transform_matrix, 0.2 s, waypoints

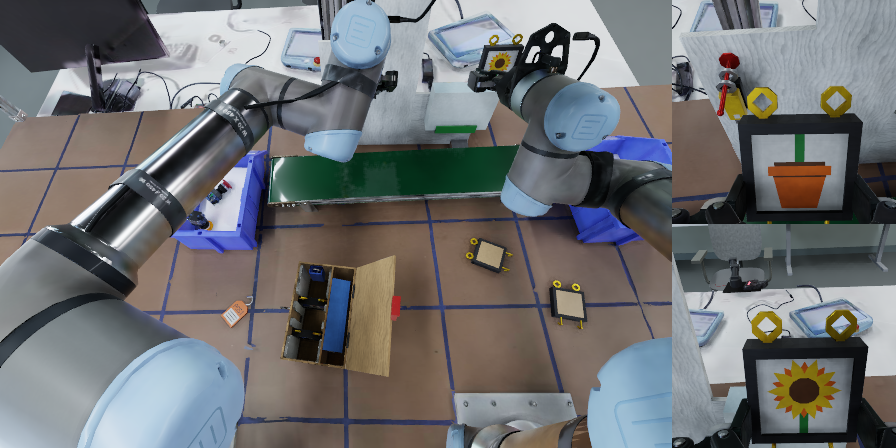R 731 -336 340, 87 -4 -50, -4 -100 0, 72. L 741 -56 312, 60 -4 -80, -9 -100 -2, 72. Camera 183 -26 814, 41 5 -91, -1 -100 -6
right matrix: 0.495 -0.042 0.868 0.731 -0.021 -0.999 -0.037 -0.336 0.868 0.000 -0.496 0.340; gripper: 0.072
left matrix: 0.798 -0.090 0.597 0.741 -0.085 -0.996 -0.036 -0.056 0.597 -0.022 -0.802 0.312; gripper: 0.072

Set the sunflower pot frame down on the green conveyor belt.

right matrix: 0.419 -0.042 0.907 0.771 -0.020 -0.999 -0.037 -0.237 0.908 -0.002 -0.420 0.367; gripper: 0.060
left matrix: 0.939 -0.123 0.320 0.687 -0.123 -0.992 -0.019 0.010 0.320 -0.021 -0.947 0.242; gripper: 0.060
